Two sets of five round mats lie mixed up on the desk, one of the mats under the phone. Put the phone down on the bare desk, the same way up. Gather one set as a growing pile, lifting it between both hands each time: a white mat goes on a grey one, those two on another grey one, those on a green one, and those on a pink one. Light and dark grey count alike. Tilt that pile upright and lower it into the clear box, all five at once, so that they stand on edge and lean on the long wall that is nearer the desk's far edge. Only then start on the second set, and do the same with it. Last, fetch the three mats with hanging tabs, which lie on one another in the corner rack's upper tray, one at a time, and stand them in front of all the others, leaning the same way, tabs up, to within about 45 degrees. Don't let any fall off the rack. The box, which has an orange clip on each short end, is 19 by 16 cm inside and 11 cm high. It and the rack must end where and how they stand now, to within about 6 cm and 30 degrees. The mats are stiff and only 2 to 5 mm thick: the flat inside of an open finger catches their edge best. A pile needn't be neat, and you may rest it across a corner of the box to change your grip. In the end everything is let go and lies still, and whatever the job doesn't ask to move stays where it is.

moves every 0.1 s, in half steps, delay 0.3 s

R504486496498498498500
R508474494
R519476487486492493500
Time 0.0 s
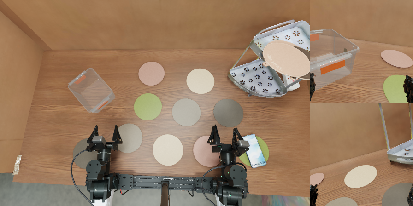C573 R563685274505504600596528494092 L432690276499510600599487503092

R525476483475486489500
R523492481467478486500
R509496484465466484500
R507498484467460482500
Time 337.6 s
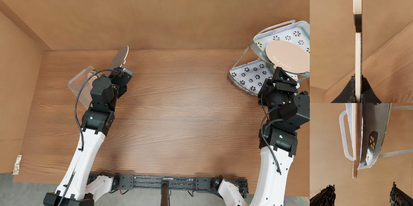C573 R603644313523525594489597477056 L444656329490544589576561479004

R516502495498502496500 L408474511511430473497
R508502500 L408474505513430477498
R508500498 L408476499513430479497
R508498498 L408476495517428483497
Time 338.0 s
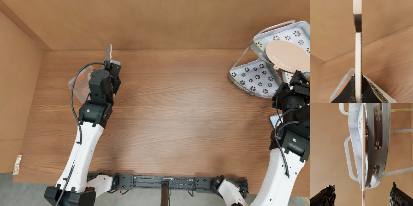C573 R608643311528526593488596477056 L433657330470550581587550501004

R506498498 L410478493519428485497
R506498498 L409496487519428489497
R506498498 L409512481520428493497
R506498498 L423548486512438491498
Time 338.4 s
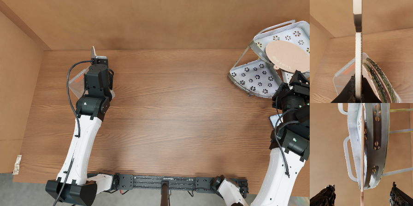C573 R608643311527526593488596477056 L424658328453553571587543525004

R504498498 L438576493503448490497
L450604499489460485497
L458624500477466481497
L470638500481474485497
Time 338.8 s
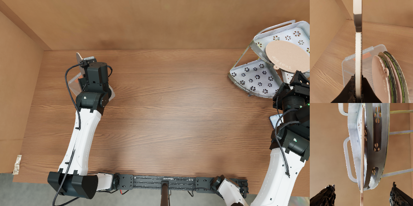C573 R609643311528526592489596476056 L414665327439554557579536550004

L482640507495484490497
L492614504502490498498
L492602494494492500498
L492576496492494502497
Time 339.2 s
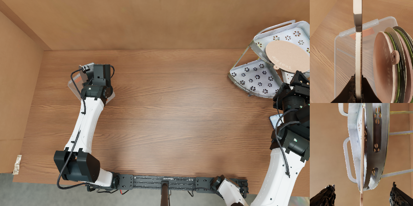C573 R609643311528526592489596476056 L411686327438565544576534556004

L494556498496494504497
L492544498496494504497
L490540497496494504497
L490534495496496504497
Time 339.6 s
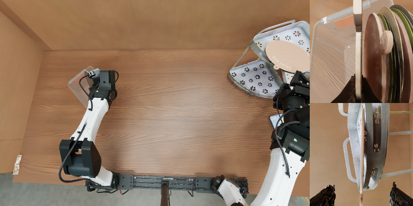C573 R609643311528526592489596476056 L411700327438566542575534556004

L490530495496496504497
L492526494496496504497
L492524496496496504497
L492524496496496502497
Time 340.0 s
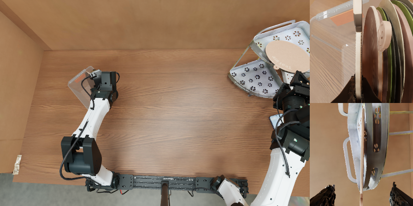C573 R609643311528526592489596476056 L411702327437566542575534557004

L492522496494496502497
L492522496494496502497
L494518496
L496510498
